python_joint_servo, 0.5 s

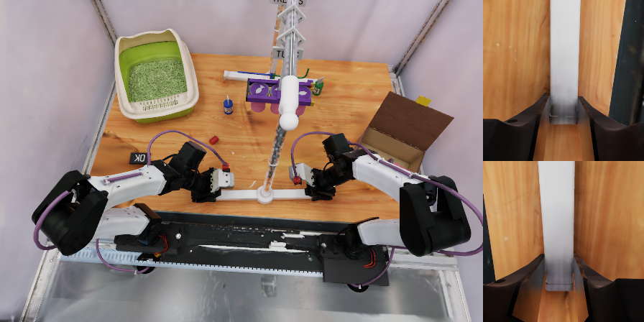R joints 19 75 31 -38 -28 -74, 166 -193 20, -5 49 -87, 100 8 -1, 29. L joints -36 66 19 -13 29 41, 141 124 24, 7 -66 -75, -100 -9 -1, 31. Camera -193 27 921, 46 2 -89, 6 -100 1
right.servo_j([0.329, 1.315, 0.545, -0.667, -0.493, -1.288])
right.gripper.move(0.029)
left.servo_j([-0.626, 1.149, 0.340, -0.227, 0.511, 0.721])
left.gripper.move(0.031)

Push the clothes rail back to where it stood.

right.servo_j([0.370, 1.367, 0.583, -0.642, -0.490, -1.266])
right.gripper.move(0.013)
left.servo_j([-0.598, 1.075, 0.305, -0.263, 0.508, 0.715])
left.gripper.move(0.013)
